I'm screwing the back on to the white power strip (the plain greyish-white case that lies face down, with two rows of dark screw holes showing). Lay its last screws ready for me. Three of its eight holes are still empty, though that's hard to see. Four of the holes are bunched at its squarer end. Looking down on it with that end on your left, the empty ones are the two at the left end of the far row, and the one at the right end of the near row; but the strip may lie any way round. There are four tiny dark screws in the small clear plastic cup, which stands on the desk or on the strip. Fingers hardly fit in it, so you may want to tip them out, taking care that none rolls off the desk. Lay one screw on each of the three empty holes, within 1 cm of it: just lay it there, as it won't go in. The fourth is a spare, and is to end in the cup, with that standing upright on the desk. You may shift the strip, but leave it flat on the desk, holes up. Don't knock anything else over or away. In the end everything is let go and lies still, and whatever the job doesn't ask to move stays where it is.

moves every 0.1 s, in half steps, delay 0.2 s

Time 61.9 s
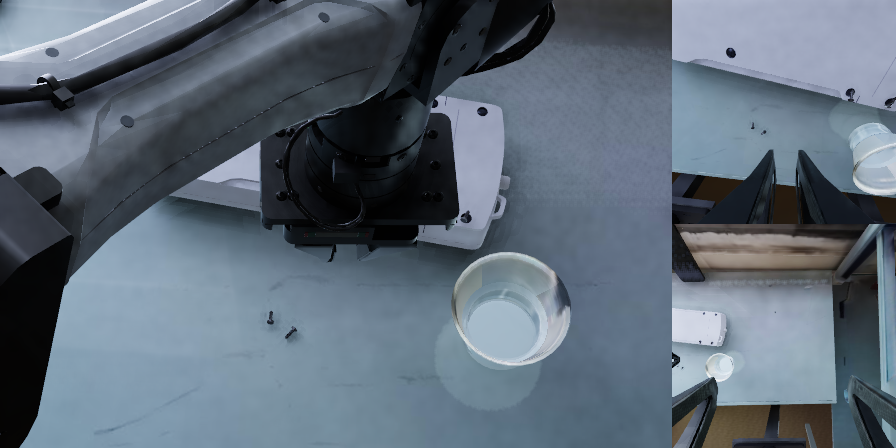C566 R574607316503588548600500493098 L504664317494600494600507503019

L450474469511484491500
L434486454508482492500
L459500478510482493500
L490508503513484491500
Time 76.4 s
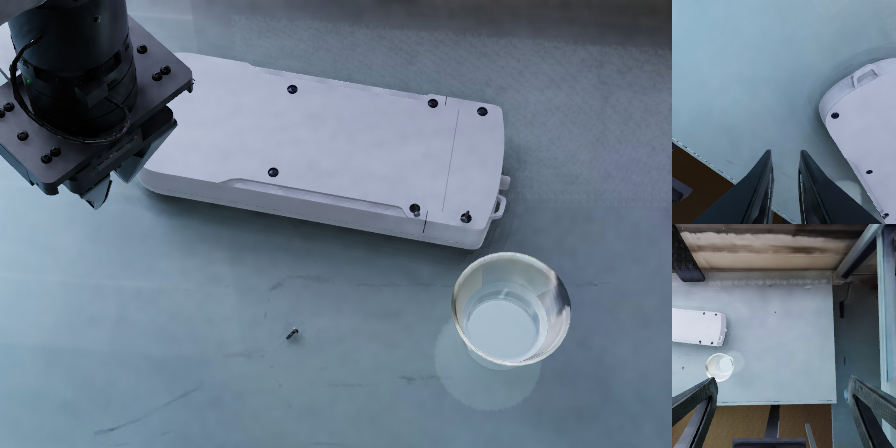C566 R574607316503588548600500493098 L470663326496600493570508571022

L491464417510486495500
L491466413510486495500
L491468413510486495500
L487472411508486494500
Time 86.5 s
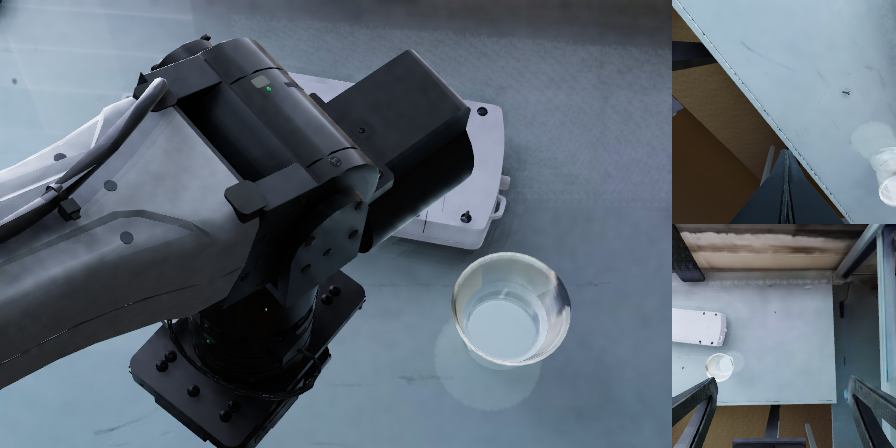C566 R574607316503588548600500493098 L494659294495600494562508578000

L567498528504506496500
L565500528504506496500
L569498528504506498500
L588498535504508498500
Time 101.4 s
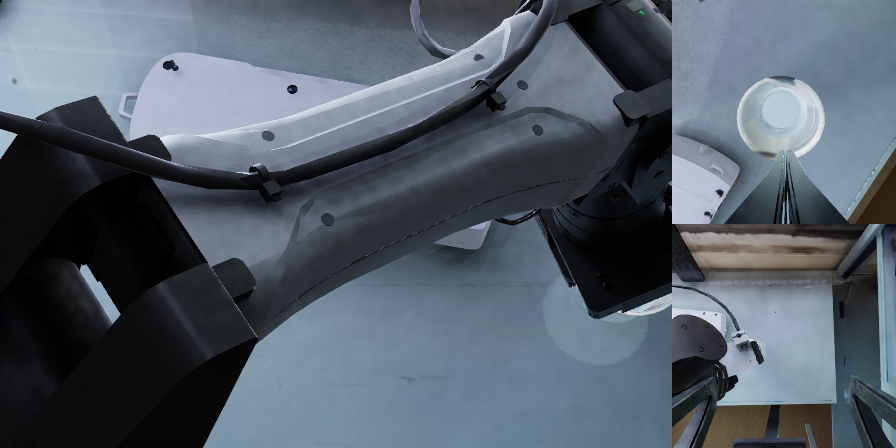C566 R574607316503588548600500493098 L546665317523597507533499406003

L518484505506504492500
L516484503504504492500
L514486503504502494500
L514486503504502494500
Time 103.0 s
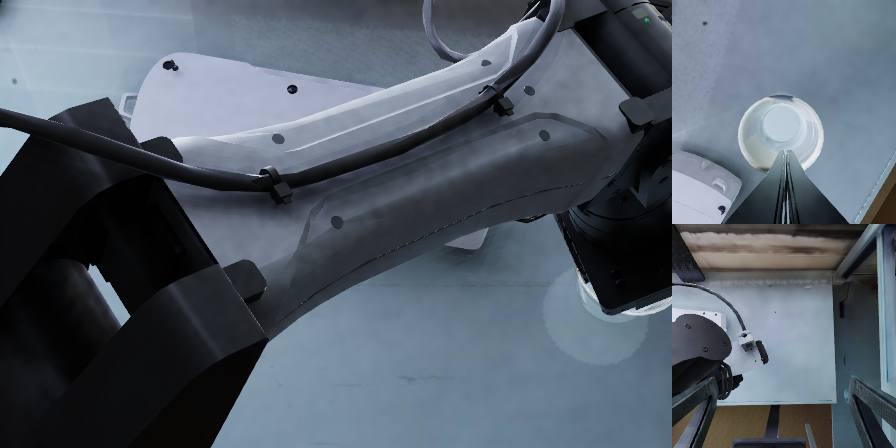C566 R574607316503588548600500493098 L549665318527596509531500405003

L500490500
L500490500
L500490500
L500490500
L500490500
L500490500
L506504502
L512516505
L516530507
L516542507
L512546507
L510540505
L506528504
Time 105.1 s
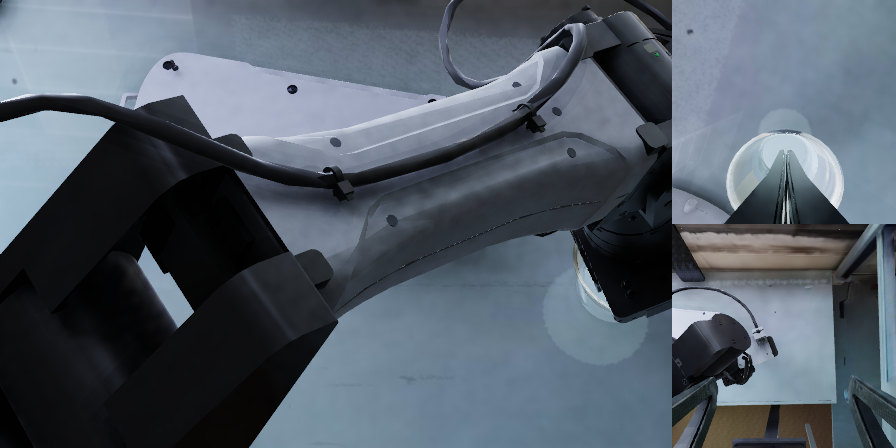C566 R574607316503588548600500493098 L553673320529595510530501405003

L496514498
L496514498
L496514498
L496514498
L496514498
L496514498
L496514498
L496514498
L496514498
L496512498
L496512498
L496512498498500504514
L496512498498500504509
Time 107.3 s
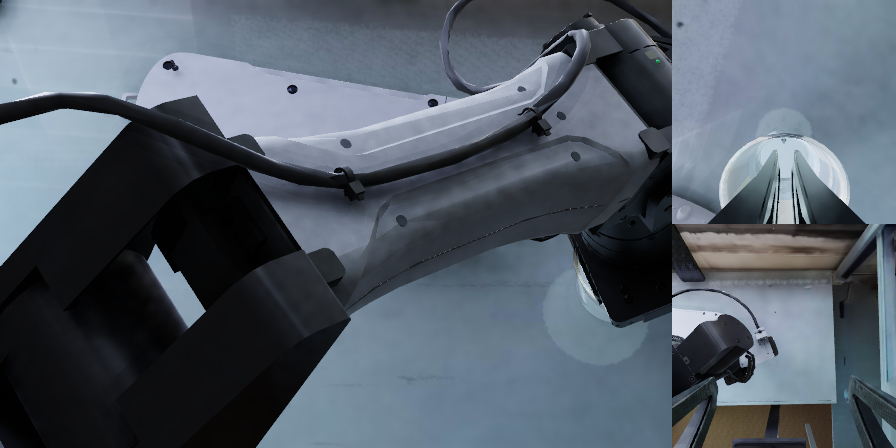C566 R574607316503588548600500493098 L553674320527596509530500405012

L433386486498484506500
L406378489496470506500
L400382492498462504500
L390404498498456508500
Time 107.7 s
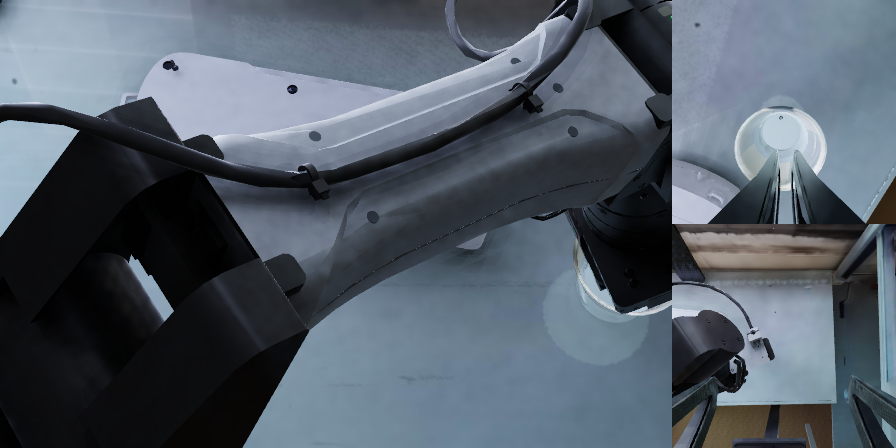C566 R574607316503588548600500493098 L551667319525597507530499405012

L396432498497458512500
L400446494495458514500
L406450495495460512500
L412448495497464510500
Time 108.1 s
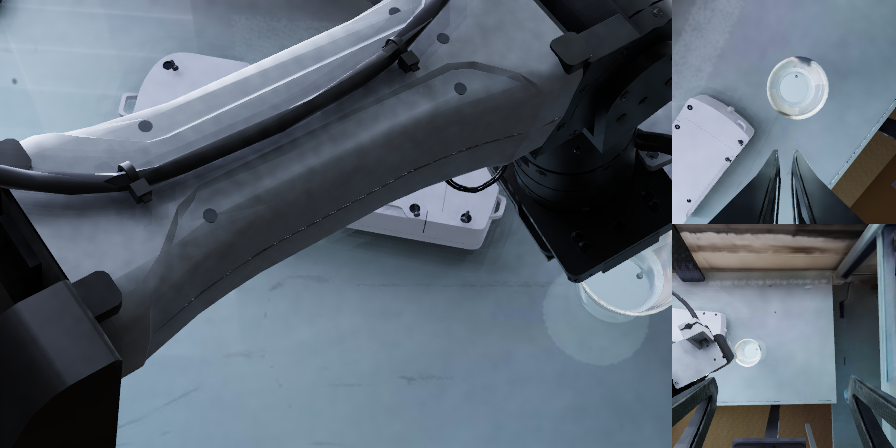C566 R574607316503588548600500493098 L537652317521597510547498412012

L424448498500468508500
L434452498502472506500
L442458497502476506500
L446464497502480506500
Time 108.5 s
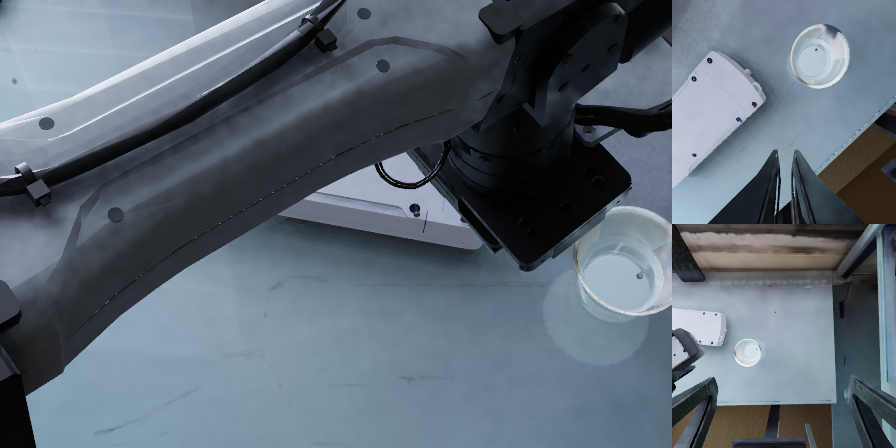C566 R574607316503588548600500493098 L527647317516598509560498420012

L450464497502482504500
L454466497502484504500
L456466498502484504500
L458466500504486504500
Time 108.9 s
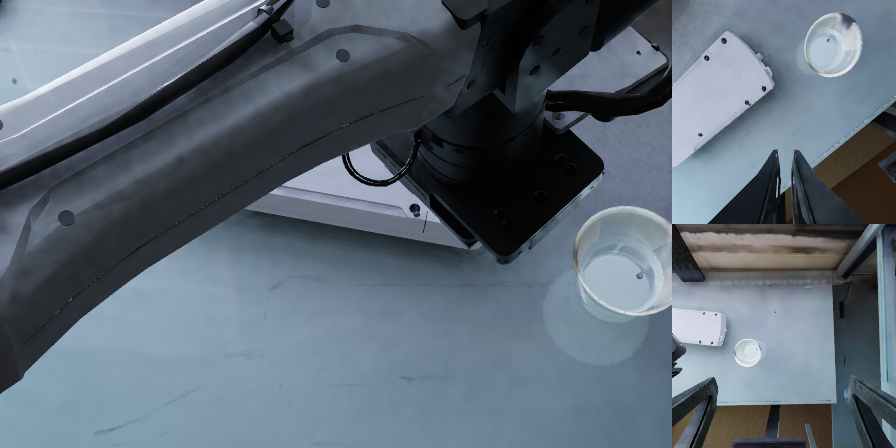C566 R574607316503588548600500493098 L523645316513599509566498424012

L460466500504486502500
L464466500504488502500
L468468500504490502500
L472472500504492502500
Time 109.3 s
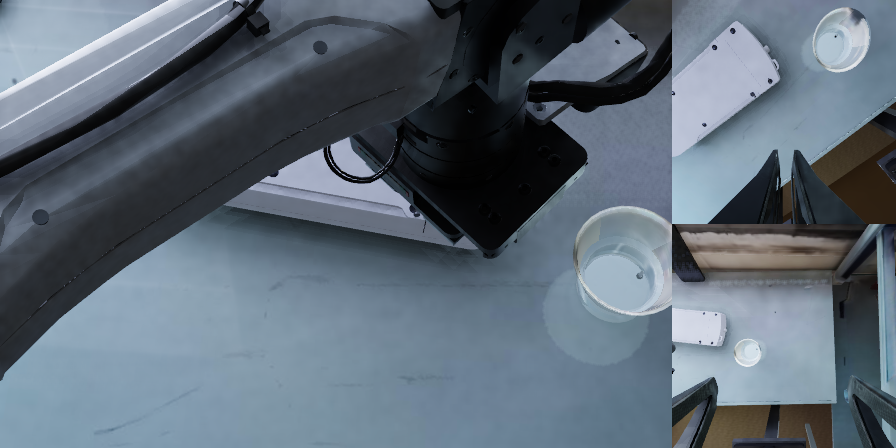C566 R574607316503588548600500493098 L520644316512599509569498427012

L476474501506492500500
L478472503506492500500
L478472503506494500500
L478472501506494500500
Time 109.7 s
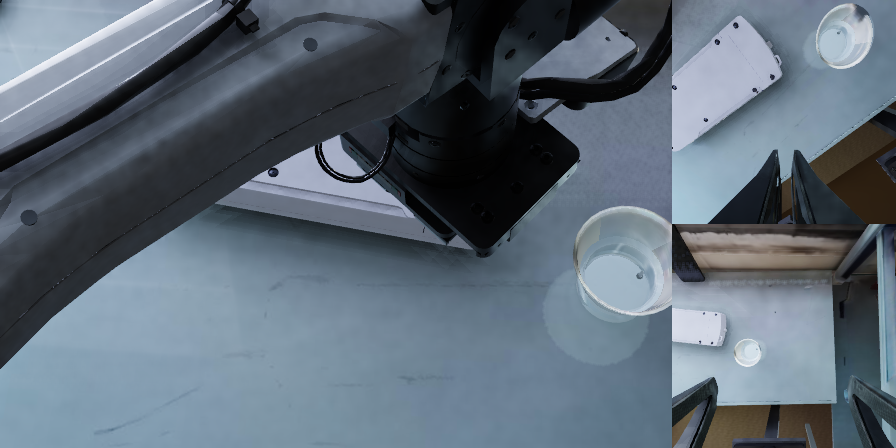C566 R574607316503588548600500493098 L519643316511599508569498428012

L478472503506494500500
L478472503506494500500
L478472503506494500500
L478472503506494500500
L478472503506494500500
L482476501506494500500
L488484501
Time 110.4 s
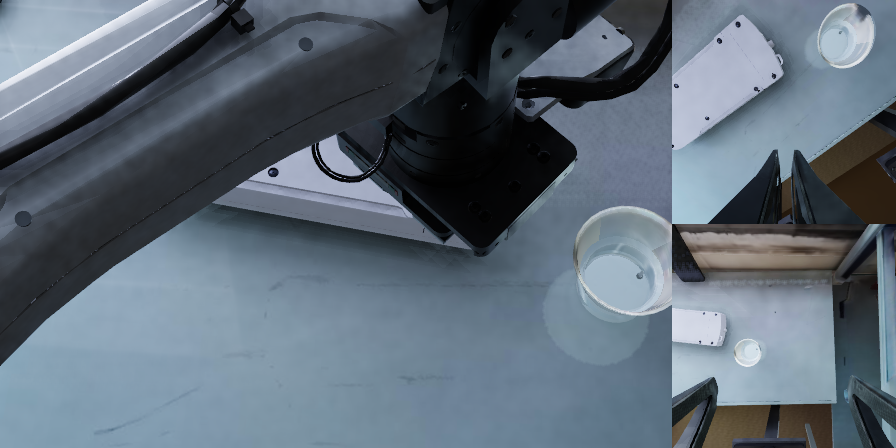C566 R574607316503588548600500493098 L519643316511599509570499428012

L494496500
hold
hold
hold
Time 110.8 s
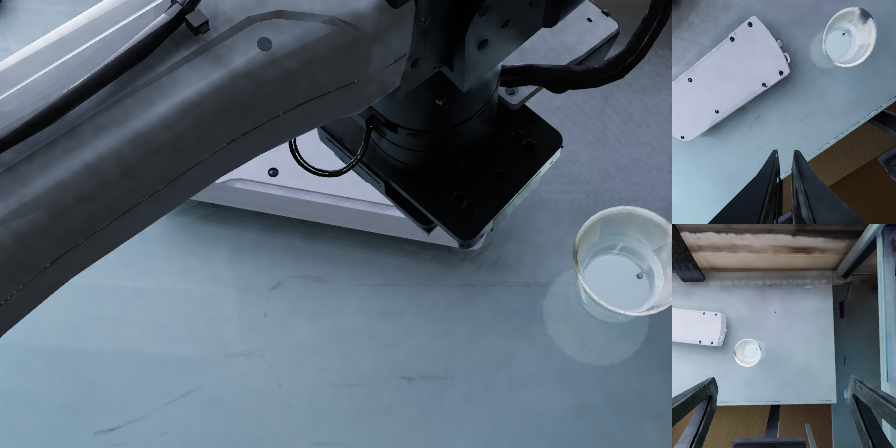C566 R574607316503588548600500493098 L517639316511599512571500430012

hold
hold
hold
hold
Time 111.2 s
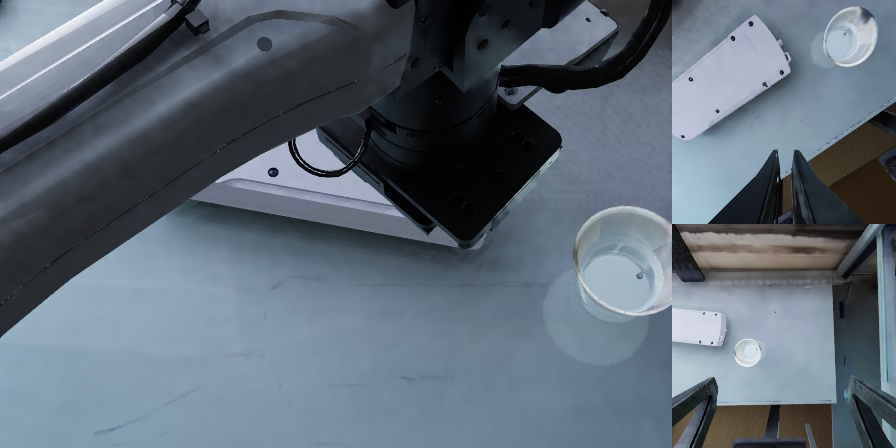C566 R574607316503588548600500493098 L517639316511599512572501430012

hold
hold
hold
hold
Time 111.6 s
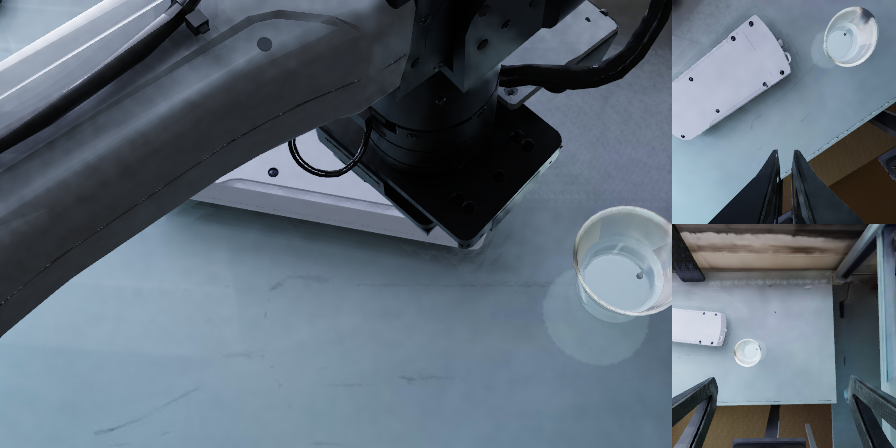C566 R574607316503588548600500493098 L516639316510599512572501430012

hold
hold
hold
hold
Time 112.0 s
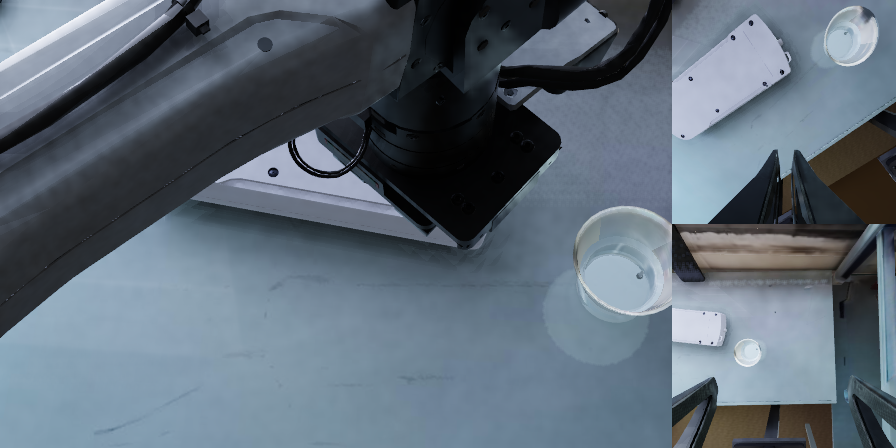C566 R574607316503588548600500493098 L516640316510599512572501430012

done
